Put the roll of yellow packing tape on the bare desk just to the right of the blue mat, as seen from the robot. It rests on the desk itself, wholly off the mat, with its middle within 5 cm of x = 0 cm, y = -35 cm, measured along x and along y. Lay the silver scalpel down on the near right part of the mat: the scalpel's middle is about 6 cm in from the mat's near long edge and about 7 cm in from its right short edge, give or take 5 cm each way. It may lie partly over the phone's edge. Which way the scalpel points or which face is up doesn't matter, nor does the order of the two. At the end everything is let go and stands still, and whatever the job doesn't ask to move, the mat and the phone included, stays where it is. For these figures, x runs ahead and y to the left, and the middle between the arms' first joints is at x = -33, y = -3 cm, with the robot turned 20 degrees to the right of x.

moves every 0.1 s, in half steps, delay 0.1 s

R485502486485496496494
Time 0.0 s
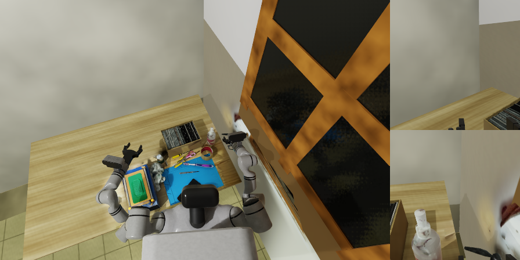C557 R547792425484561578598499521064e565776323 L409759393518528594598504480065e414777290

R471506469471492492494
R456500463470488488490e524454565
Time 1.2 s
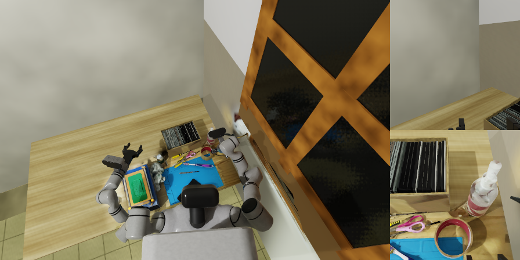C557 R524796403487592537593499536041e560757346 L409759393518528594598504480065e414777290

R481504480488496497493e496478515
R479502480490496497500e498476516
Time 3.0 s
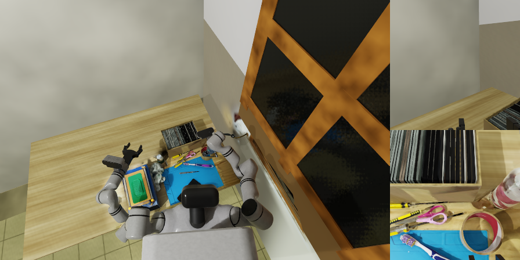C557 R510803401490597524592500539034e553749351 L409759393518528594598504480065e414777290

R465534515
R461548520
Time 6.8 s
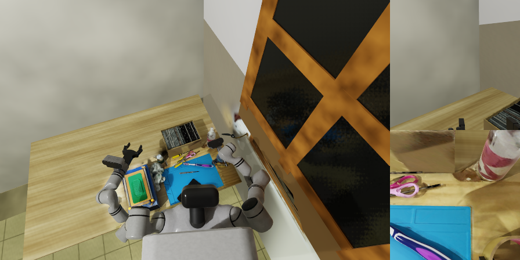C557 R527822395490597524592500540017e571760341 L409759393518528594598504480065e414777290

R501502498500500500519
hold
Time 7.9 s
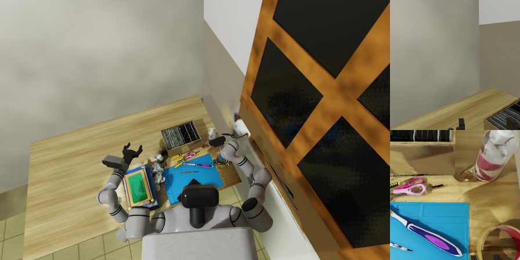C557 R529806389489596524592500540029e573756344 L409759393518528594598504480065e414777290

R510458470
R504486493e511486505
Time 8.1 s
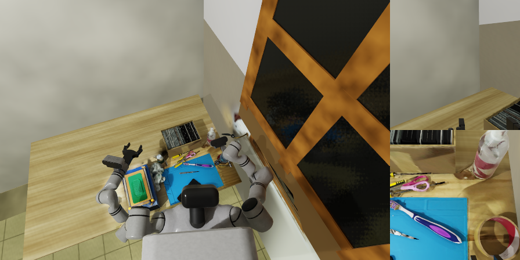C557 R530801385489597524592500540029e574754345 L409759393518528594598504480065e414777290

Re509490505
R501496504
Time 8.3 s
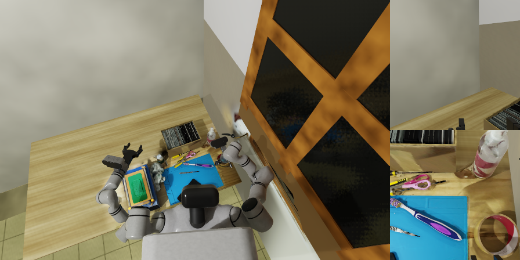C557 R531801385490597524592500540029e574754345 L409759393518528594598504480065e414777290

R499496502
R499498502
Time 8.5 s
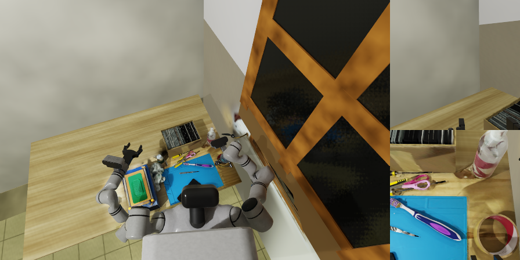C557 R531801385490597524592500540029e574754345 L409759393518528594598504480065e414777290

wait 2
R496500501498496499500e499496504
R481502495497482497500e495488509
R462506488495464495500e489480518
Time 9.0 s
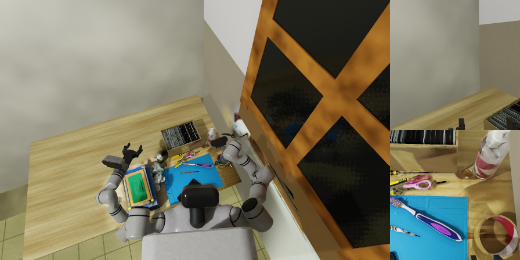C557 R528801384489597521587499549029e574752346 L409759393518528594598504480065e414777290

R447510481494448492500e483470524
R442514478492440490500e478460529
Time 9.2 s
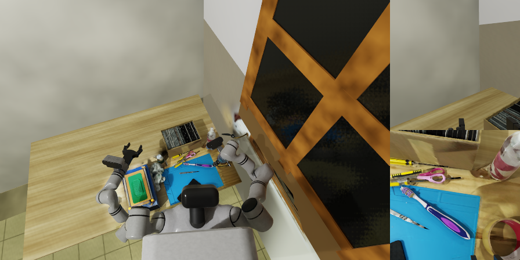C557 R524802383489598518579498562029e572750348 L409759393518528594598504480065e414777290

R440514475491434489500e473452532
R443514474489432489500e468446533
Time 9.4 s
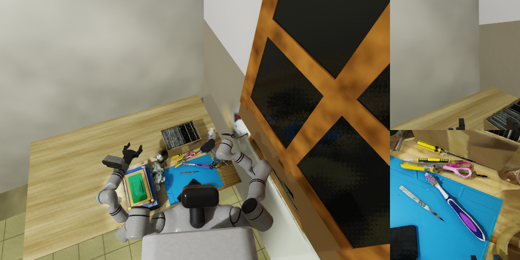C557 R516805379490599510555498583029e569744352 L409759393518528594598504480065e414777290

R448512477490434491500e465442530
R457508484492438492500e466440526
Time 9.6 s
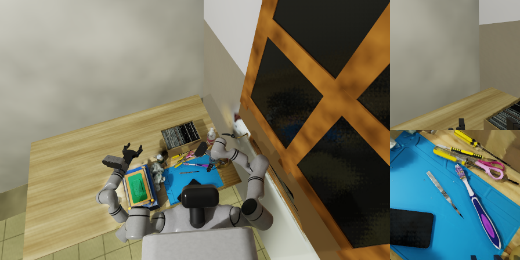C557 R511806376492600504533499594029e565738355 L409759393518528594598504480065e414777290

R465504492493446494500e465438523
R468500504497454495500e464440517
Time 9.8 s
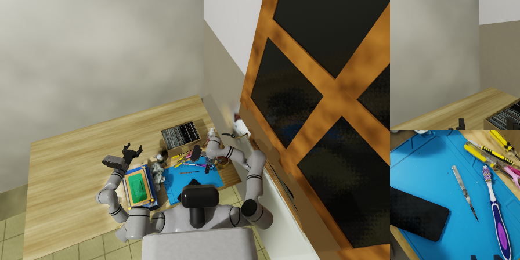C557 R509807375493600500518501598029e563733357 L409759393518528594598504480065e414777290

R473496515499460498500e465444513
R475490522501466498500e469448508
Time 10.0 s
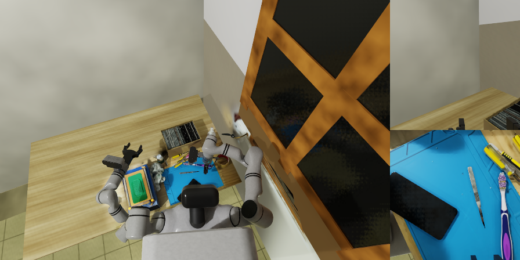C557 R506807376495600498501502600029e559728358 L409759393518528594598504480065e414777290

R481488526504476499500e476456506
R483490522504484501500e483468502
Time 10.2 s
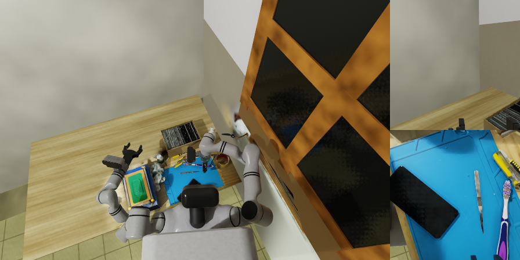C557 R504806379495600499492500600029e556723359 L409759393518528594598504480065e414777290

R491492516502492501500e491482502
R496496507e498492499
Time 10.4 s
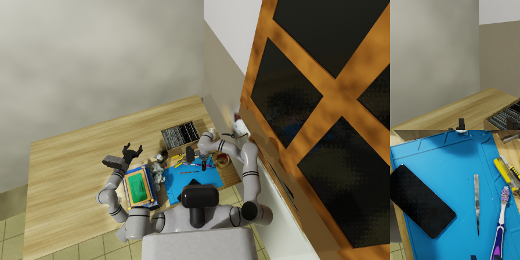C557 R503805381495600500488500599029e555721359 L409759393518528594598504480065e414777290

hold
hold
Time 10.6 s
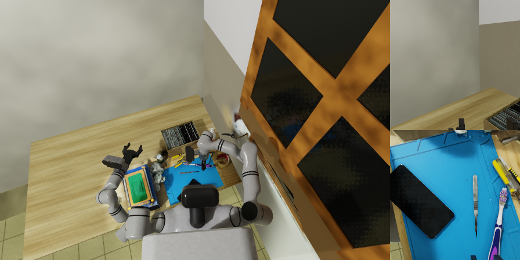C557 R503805381495600500488500599029e555721359 L409759393518528594598504480065e414777290

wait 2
R477512500
R453524497
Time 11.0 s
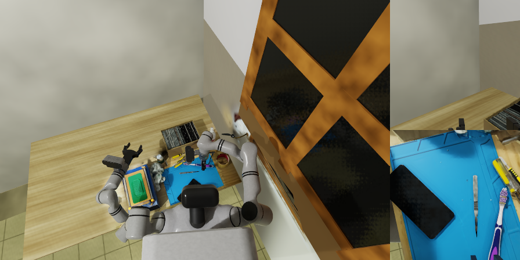C557 R501807381495600500489499599029e551721359 L409759393518528594598504480065e414777290

R437532489
R433534488
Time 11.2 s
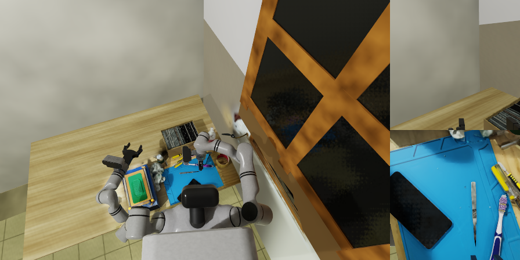C557 R496809381495600500489499599029e547723358 L409759393518528594598504480065e414777290

R431534487500500500500
R453524489
